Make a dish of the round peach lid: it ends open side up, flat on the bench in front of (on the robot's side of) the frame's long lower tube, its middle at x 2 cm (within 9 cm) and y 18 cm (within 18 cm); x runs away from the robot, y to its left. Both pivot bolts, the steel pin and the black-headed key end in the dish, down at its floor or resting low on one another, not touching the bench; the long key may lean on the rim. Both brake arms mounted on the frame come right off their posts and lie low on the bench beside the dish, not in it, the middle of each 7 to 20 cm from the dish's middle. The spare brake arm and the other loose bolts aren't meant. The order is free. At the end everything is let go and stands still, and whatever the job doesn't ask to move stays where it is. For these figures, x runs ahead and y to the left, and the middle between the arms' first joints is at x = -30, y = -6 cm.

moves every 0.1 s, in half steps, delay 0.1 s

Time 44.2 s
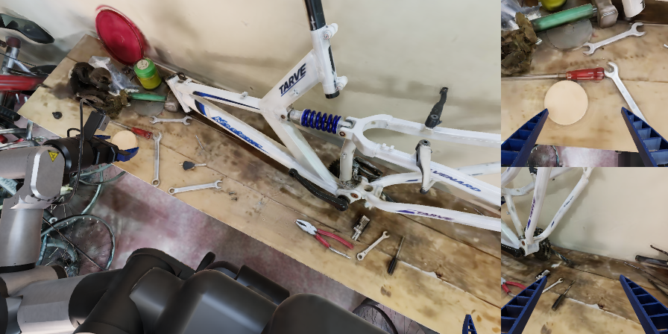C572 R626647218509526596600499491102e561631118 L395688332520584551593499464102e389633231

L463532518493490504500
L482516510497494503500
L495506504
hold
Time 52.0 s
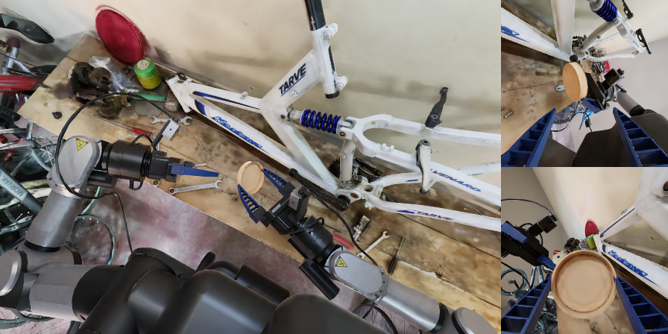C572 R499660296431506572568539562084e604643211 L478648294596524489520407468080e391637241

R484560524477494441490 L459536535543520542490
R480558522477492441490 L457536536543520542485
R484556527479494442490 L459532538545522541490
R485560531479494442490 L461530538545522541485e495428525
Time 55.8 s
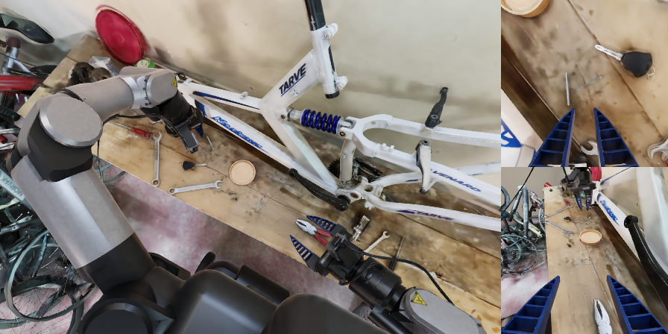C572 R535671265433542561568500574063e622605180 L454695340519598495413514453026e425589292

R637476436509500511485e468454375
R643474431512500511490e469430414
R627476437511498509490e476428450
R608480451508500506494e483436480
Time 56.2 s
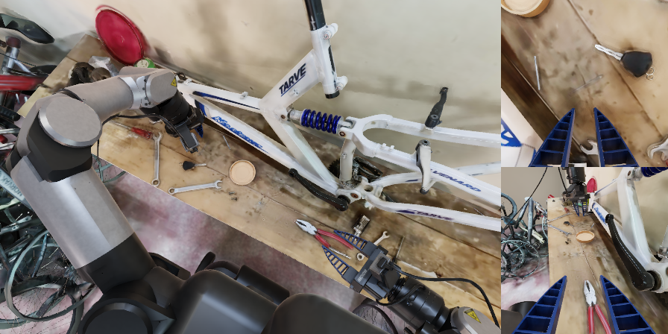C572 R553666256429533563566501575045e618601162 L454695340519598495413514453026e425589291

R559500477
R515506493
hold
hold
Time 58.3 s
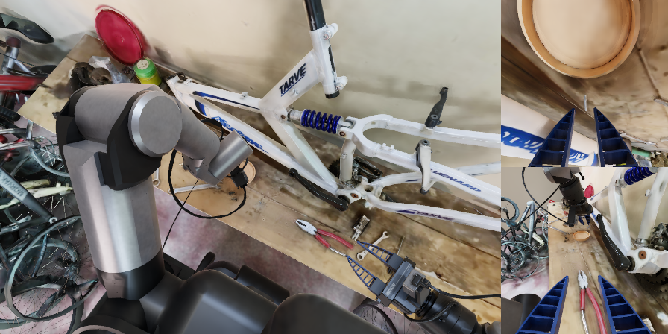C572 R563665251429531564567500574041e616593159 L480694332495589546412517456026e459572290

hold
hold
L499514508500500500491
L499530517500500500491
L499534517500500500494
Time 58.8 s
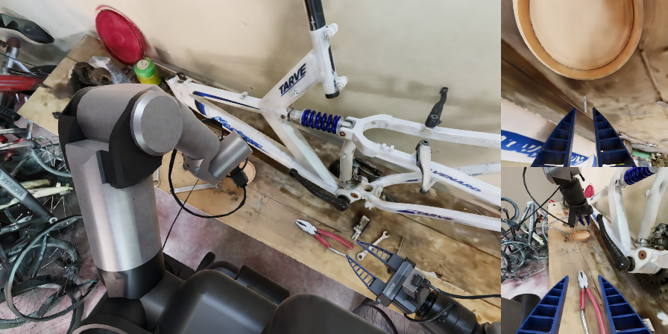C572 R563665251429531564567500574041e616593159 L480696333495588546412518456021e459574291

L499530511e481538521
L501516507e479526515
L500506503
hold
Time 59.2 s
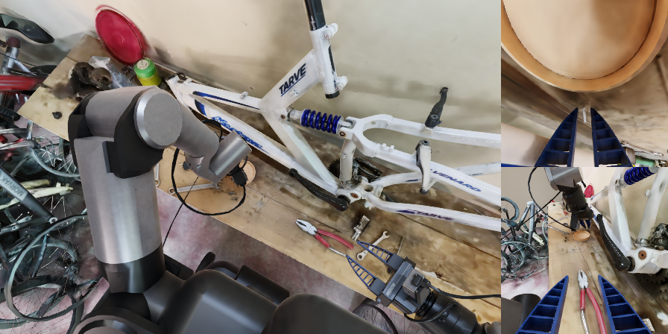C572 R563665251429531564567500574041e616593159 L480701335495589546412517456017e457579295

hold
hold
L500502503
L500506503
L501508502
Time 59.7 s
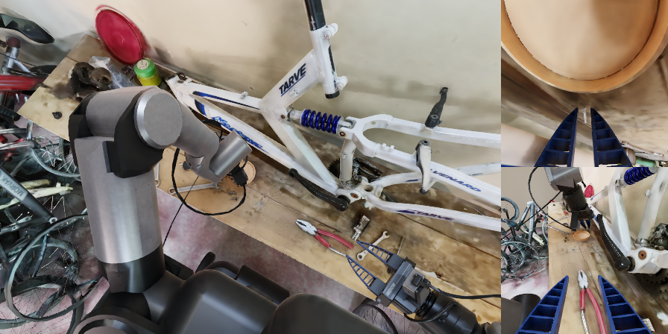C572 R563665251429531564567500574041e616593159 L480701335495589546412517456017e457580295

L500508500
L500500500
L500500500
hold
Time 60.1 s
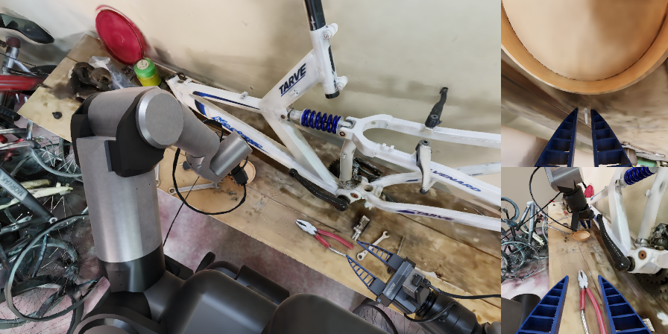C572 R563665251429531564567500574041e616593159 L480702335495588547412518456017e457580295

hold
L500502500500500500494
L500506500500500500494
L500504500500500500485
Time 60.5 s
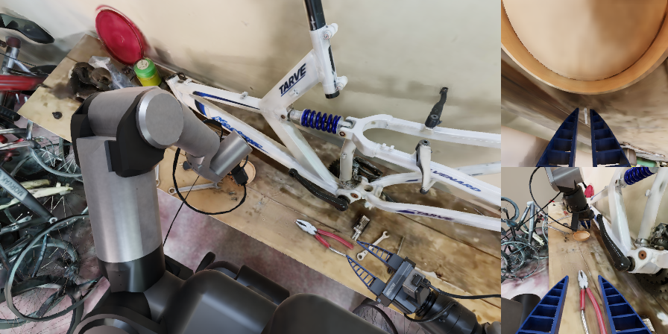C572 R563665251429531564567500574041e616593159 L480702335495588546412518456014e457580295

L500504497500500500488e481512506
L500504497e481512506
L500504497
L499502496
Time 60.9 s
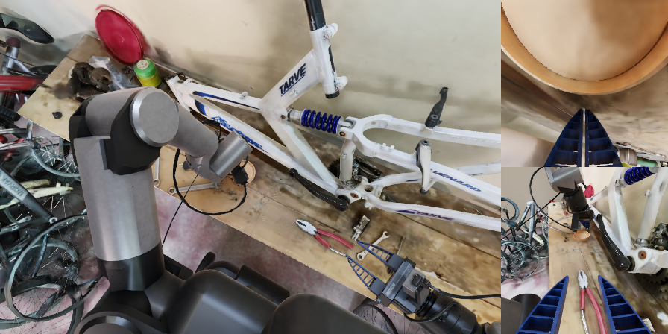C572 R563665251429531564567500574041e616593159 L480702336495588547412518456003e455581296

L499502496
L499502496
L500502497
L500502497
hold
L499474490
L500446482
L525446452498496504498
L545462423495492512498
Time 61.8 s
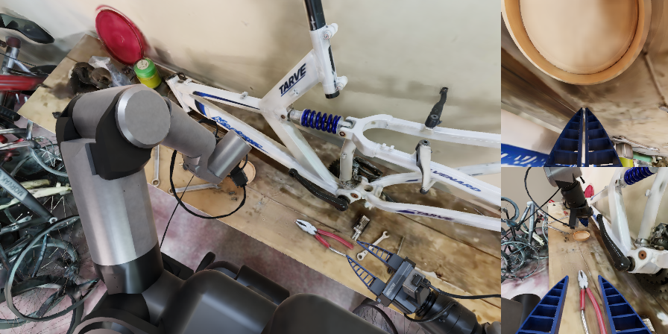C572 R563665251429531564567500574041e616593159 L480697331493589545412516455003e455577294

L563484405492492515498e573498493
L563494407493490516498e569522502
L554506418492492512498
L545504438495494510498
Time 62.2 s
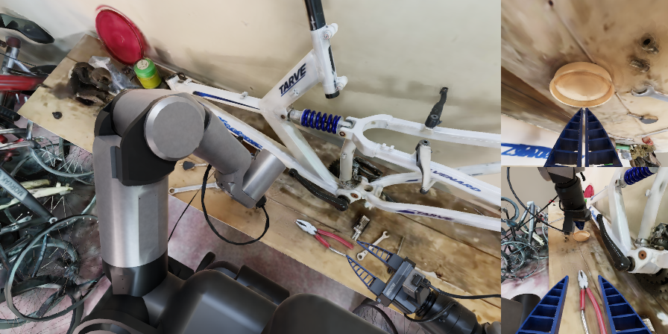C572 R563665251429531564567500574041e616593159 L490694313480590539415504448003e468576292

L521500472497496505498e519518504
L510498494e495514510
L501498504
L504496505
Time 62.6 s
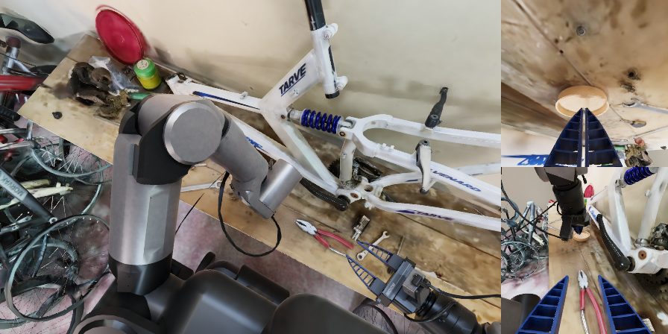C572 R563665251429531564567500574041e616593159 L494694306476590536416499446003e473579292

L502496506
L502496506
L501498504
hold
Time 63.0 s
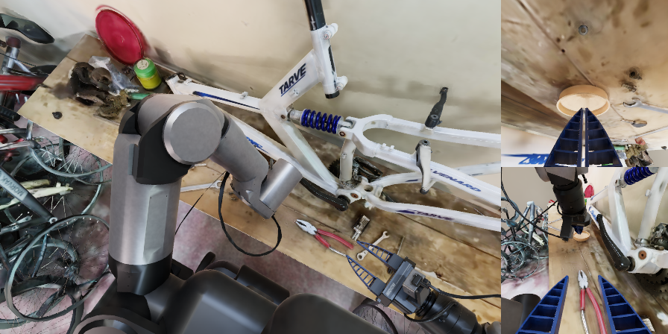C572 R563665251429531564567500574041e616593159 L494694307476590536416499446003e473580292

hold
L501516502
L500532503
L496536498e494546524
L497530497e484550527
L499518493499500498514
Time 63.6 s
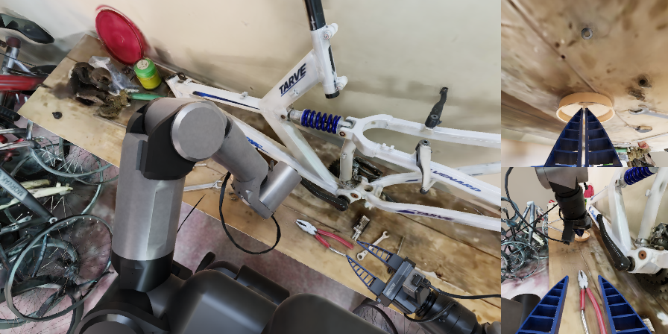C572 R563665251429531564567500574041e616593159 L495699308476590537416500446003e473584294

L499506496500500500508
L497502497
L499502496e488514508
Le486514509
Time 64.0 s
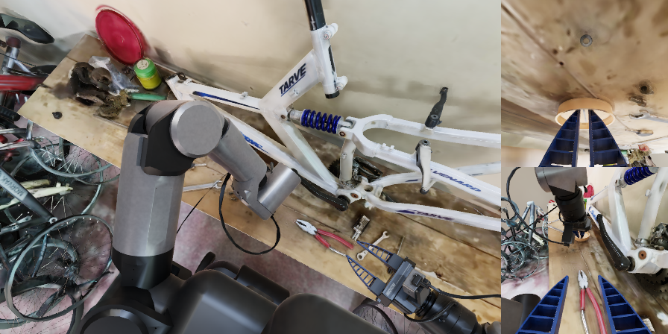C572 R563665251429531564567500574041e616593159 L494700308476590537416500446011e472587296

L499504496
hold
hold
hold
hold
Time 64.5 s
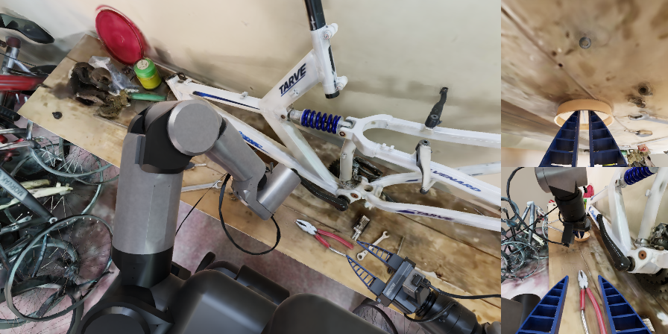C572 R563665251429531564567500574041e616593159 L494700307476590537416500446011e471589297

hold
hold
hold
L497472490497496497500
L492444481496494495500
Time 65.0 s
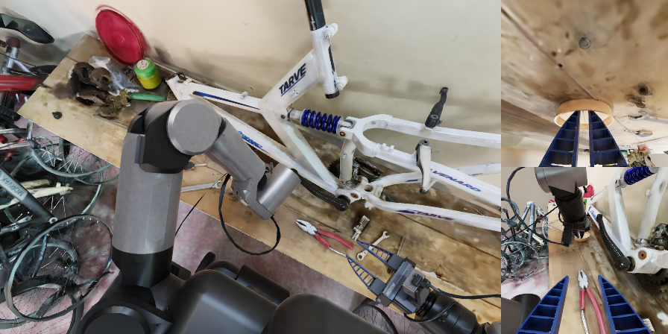C572 R563665251429531564567500574041e616593159 L494700307476590536416500445011e469588297

L487452463482470476507
L483474446469446458507e362488504
L479492442464434452512e341510495
L478504437463434453509
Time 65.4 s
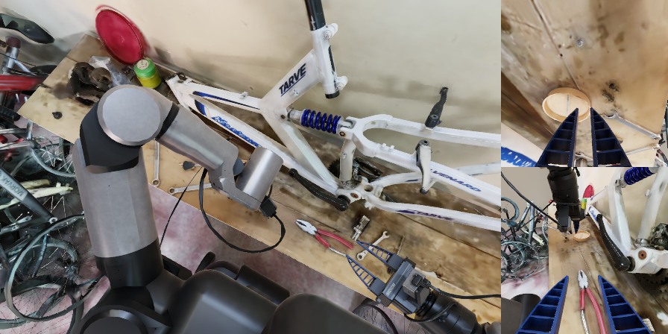C572 R563665251429531564567500574041e616593159 L491692298489598517434505425018e450584296

L480506449468444462509
L484504459473454468506
L489504478486476483500
L492502491495492497500
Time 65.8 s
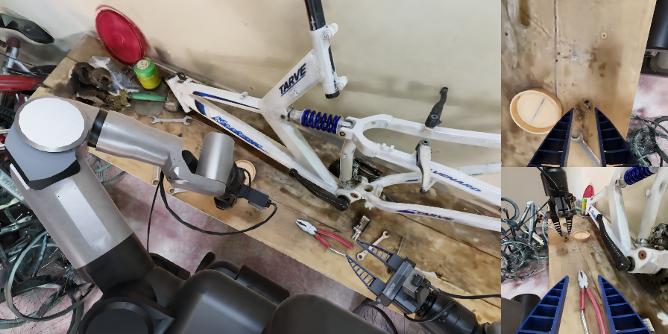C572 R563665251429531564567500574041e616593159 L488693289512599496465501406029e426587291

hold
hold
hold
hold
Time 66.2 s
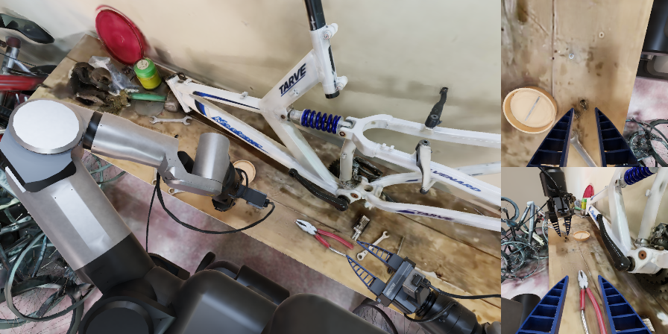C572 R563665251429531564567500574041e616593159 L487693288513599495467500406029e424588291

L498522501500494500495
L497544503500490500495
L493548498498492501500
L495536497
L497520500500498500475
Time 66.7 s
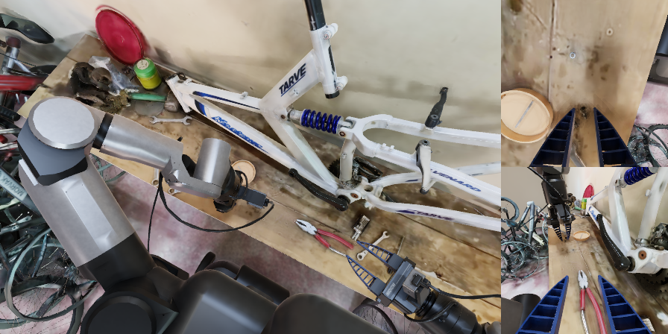C572 R563665251429531564567500574041e616593159 L487700288513599496471500404025e426590293

L497510500500498500475
L498504501500500500488
L497504500500500500491
L497504500500500500491
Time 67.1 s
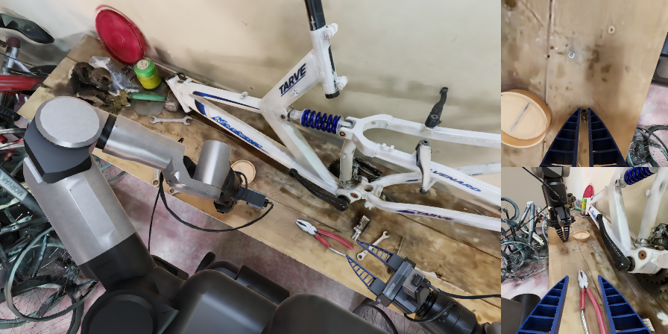C572 R563665251429531564567500574041e616593159 L487701288514599496472500404010e427591293

L497504500500500500491
L497502500
L497502500
L497504500
hold
L498476501
L498448501
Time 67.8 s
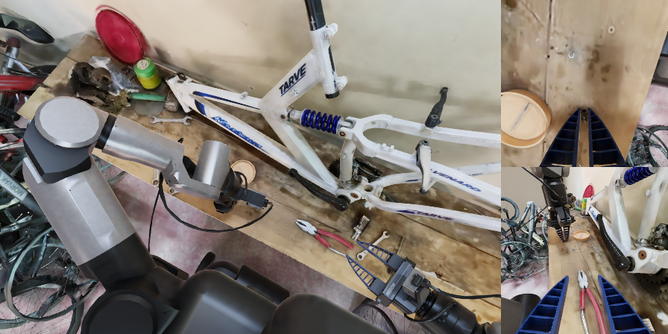C572 R563665251429531564567500574041e616593159 L487701288514599496472500404010e426590293

L513448544502492487491
L523464586505484478491
L522486610505478475491
L522502610505480472491
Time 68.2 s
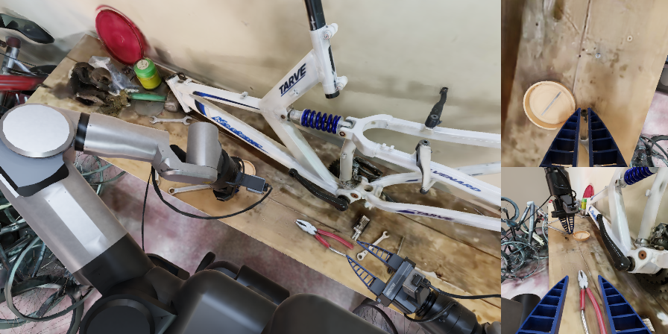C572 R563665251429531564567500574041e616593159 L490693299524597498478504403010e420589289

L514508591503482476491
L508506572501484483491
L504504536501492492491
L502502512
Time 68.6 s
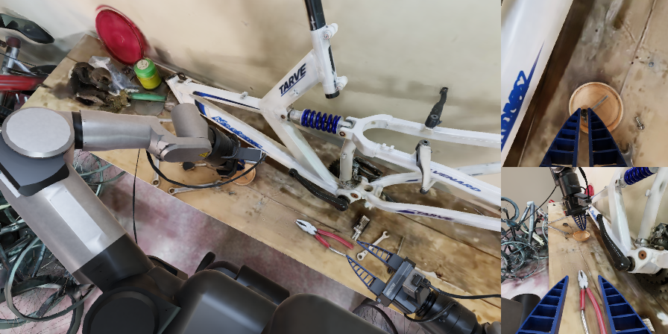C572 R563665251429531564567500574041e616593159 L493693315538592504490508401010e418591288

L502502499
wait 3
L499518498
L499534498
L494536500
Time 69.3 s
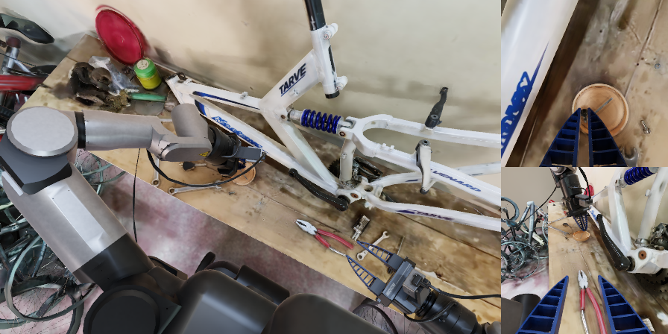C572 R563665251429531564567500574041e616593159 L494695316539592504490509401010e419592289

L494528500
L497514500498500501514
L497506500498500501507
hold
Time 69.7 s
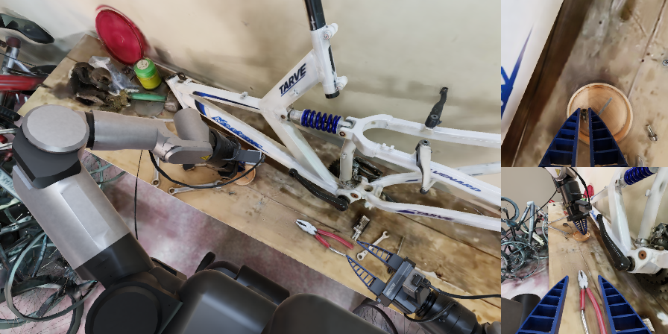C572 R563665251429531564567500574041e616593159 L493700316539592504490508401014e420593291

hold
hold
hold
L496476493
L493452485500498500500
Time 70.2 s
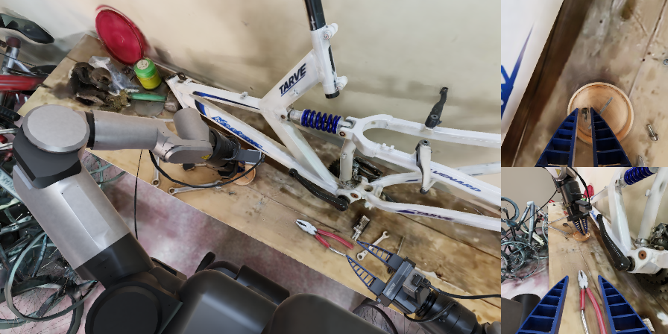C572 R563665251429531564567500574041e616593159 L492699315538592503490508401016e420593290

L484454456495478510505
L472472430491462521505
L467488415489460525509
L467498421491460523506
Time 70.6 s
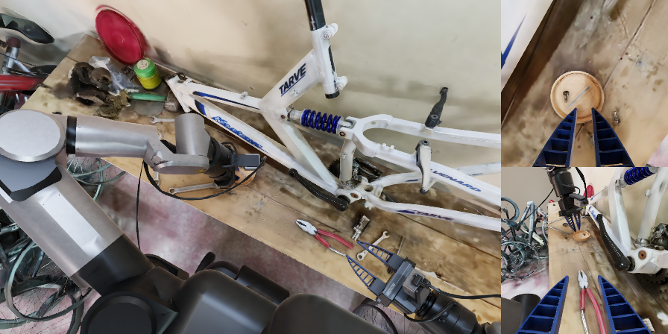C572 R563665251429531564567500574041e616593159 L488693305528596505510502400021e417589287

L474502435493468519507
L480502446493476516500
L490500472496488508500
L499498493
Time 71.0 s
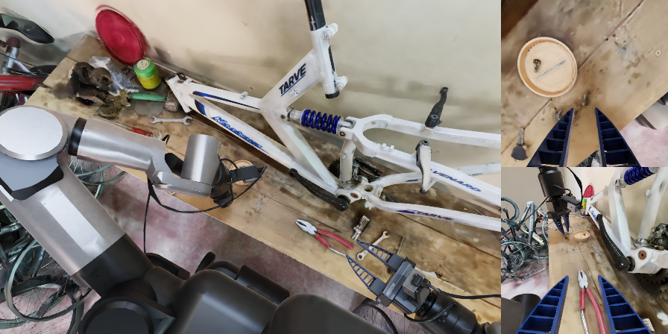C572 R563665251429531564567500574041e616593159 L482693293513599504532499405029e419588288

hold
hold
L501520502500504500495
L503542503500508500495
L497546500
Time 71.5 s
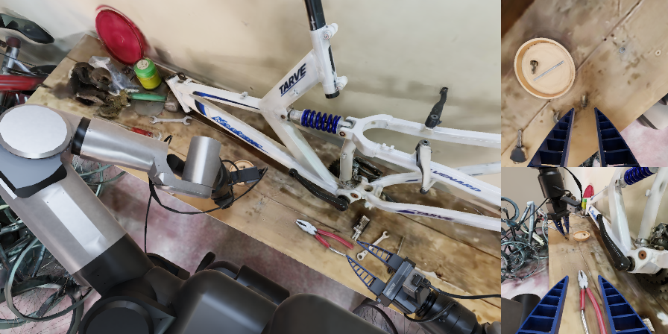C572 R563665251429531564567500574041e616593159 L483696293514599504530500404027e420588289

L496538498
L497522497500500500475
L497510497500500500475
L500502497500500500488
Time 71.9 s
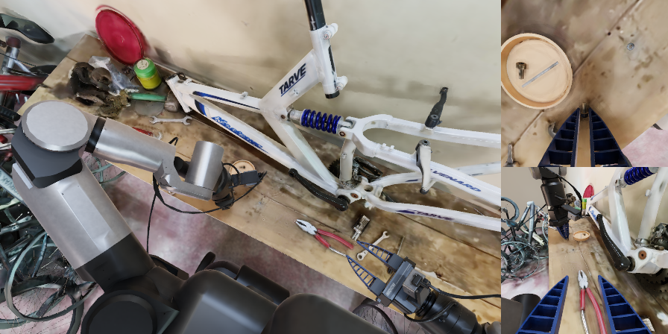C572 R563665251429531564567500574041e616593159 L482702293513599504528500404011e423590291

L499502496500500500492
L499502496497500500492
L499502496497500500492
hold
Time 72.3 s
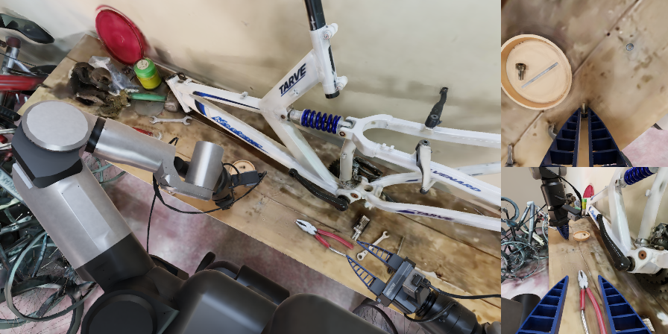C572 R563665251429531564567500574041e616593159 L482702293514599504528500404009e423590291

hold
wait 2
L499480498
L499458498
L519450523500512494492
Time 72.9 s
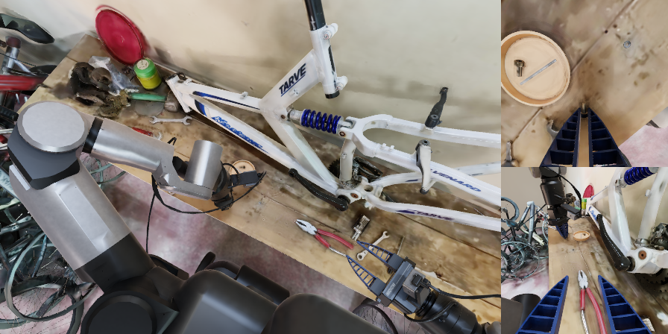C572 R563665251429531564567500574041e616593159 L482700292513599503528499404009e422590290

L539454540501526489492
L552474561503532485492
L558494566500536482492
L548504556498530486492
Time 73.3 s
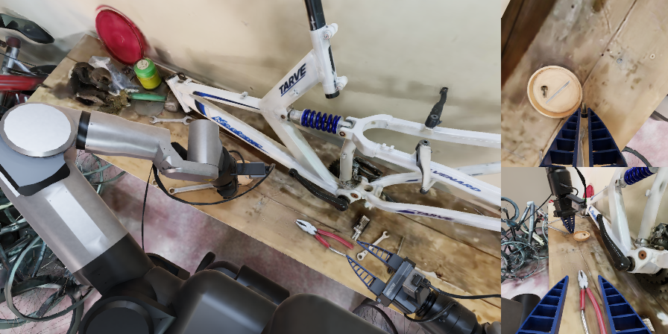C572 R563665251429531564567500574041e616593159 L489693300521598499507497400009e422588289

L539506546499522490492
L522502523500512494492
L508500509
hold
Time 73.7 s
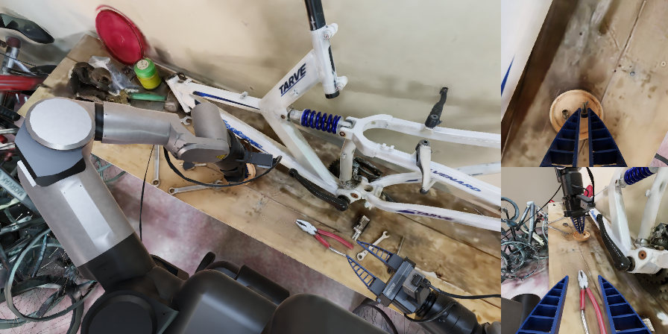C572 R563665251429531564567500574041e616593159 L496694307526596495493497400009e426590292

hold
L503498503
L503498503
hold
hold
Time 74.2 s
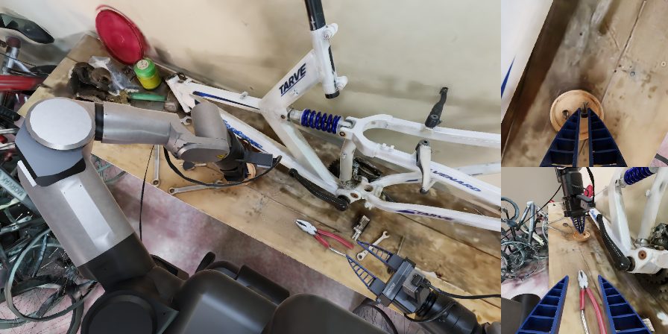C572 R563665251429531564567500574041e616593159 L496694307527596495493497400009e426590293

hold
L500516500
L500534500
L496536498
L496530498
L499514498500498500514
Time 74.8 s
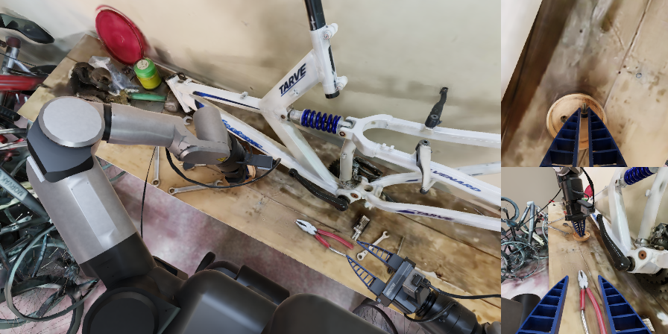C572 R563665251429531564567500574041e616593159 L496699308527596495493497400009e428592294

L499504498498498501507
hold
hold
hold
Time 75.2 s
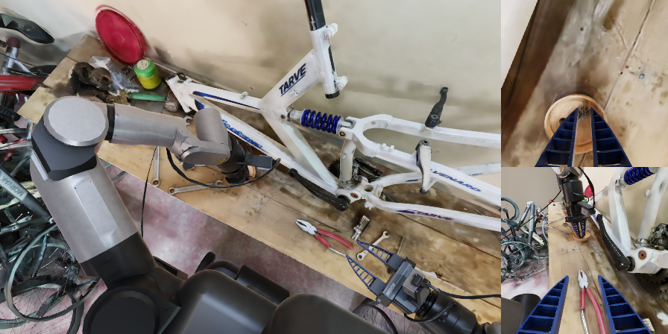C572 R563665251429531564567500574041e616592160 L496700308527596495494496400016e428592294

hold
R512474498499506498500 L484470503
R520446496497512497500 L468438506
R528422487490514495500 L438442513504516499500
R537404485489520493500 L411462518506534500500
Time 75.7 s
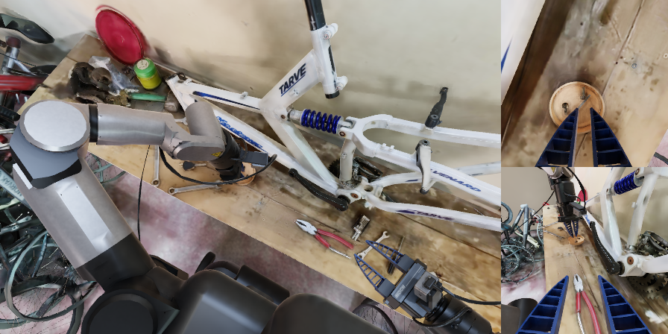C572 R567656251434531568572500570041e611577166 L491693308526596494490497401016e423590291

R548388488492524491500 L415486514505558503500
R549380490492524491500 L436496515507578505500
R548386491494524492500 L448502510508590506500
R543392492495522491500 L452504509511594507500
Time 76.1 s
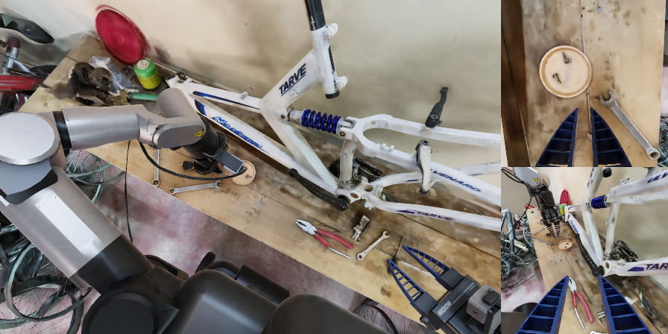C572 R576634249447538575582502557041e588549174 L475690311519597488443501418016e415590286

R535416494496518493500 L455506506510598505500
R529436497499512493500e435486458 L457506508510600505500
R514466498500506497500e476502447 L455506509507598505506
R504484502 L455506506507600505506
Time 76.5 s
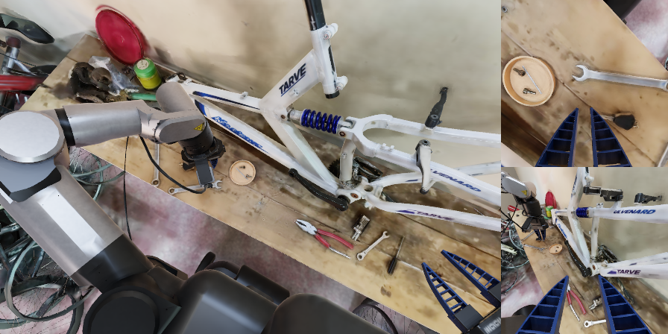C572 R582619248457543579588501547041e570541171 L466691313505599486402502478017e416591287

R498496501 L455506509505600503511
L457506505503600503508
Re507510468 L455506506500598503514
Re507512462 L454506505498600501510
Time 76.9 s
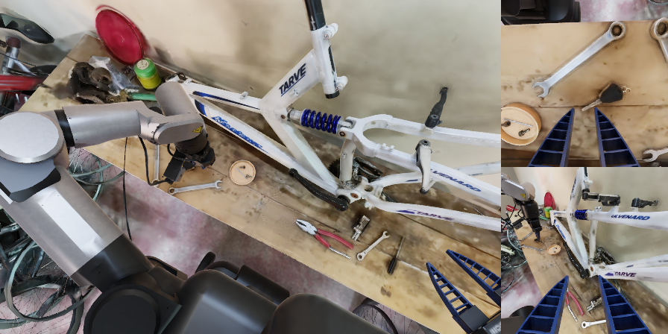C572 R582618248457543580588500547041e570542168 L457692315494599490415500552030e415591286

R497494503 L455506506498598501515
L456506503497596503510
L463506503497580503512
Re506510474 L469506500498562501507
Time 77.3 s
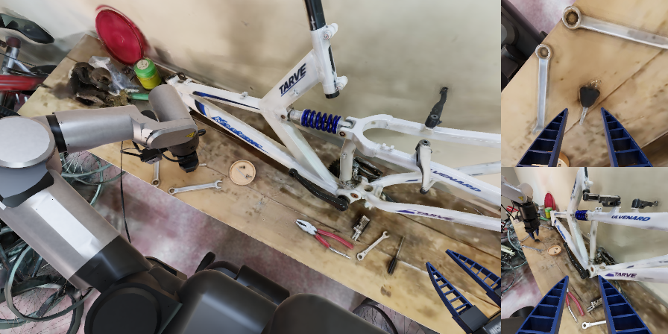C572 R582617248457542580588500547041e571543164 L448693317488599496471500596047e412591284

Re505510475 L483504499500532500500
L493502498500508500500
hold
hold
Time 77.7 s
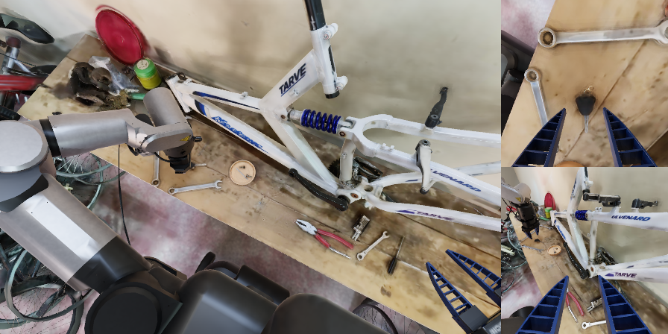C572 R582617248457542580588500547041e571544162 L445693317487599499492500600052e410591283

L497524497500498500495
L497546497500496500495
L496546495
L496534498
